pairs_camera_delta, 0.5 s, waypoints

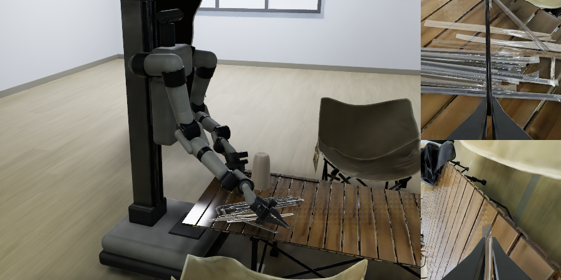R 260 297 1562, 80 58 -15, -58 81 6, 7. L 127 180 1835, 30 86 -41, -91 13 -38, 5. Base. Camera 875, 0 -94 -34

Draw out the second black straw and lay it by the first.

R: position x=+0 y=-4 z=-9 rotation rx=-0.9 ry=+0.6 rz=+0.0 grip=-5 | L: position x=-21 y=-2 z=+46 rotation rx=+1.8 ry=-0.4 rz=+1.0 grip=-3 | base forward=+0 left=+0 turn_left=+0.0
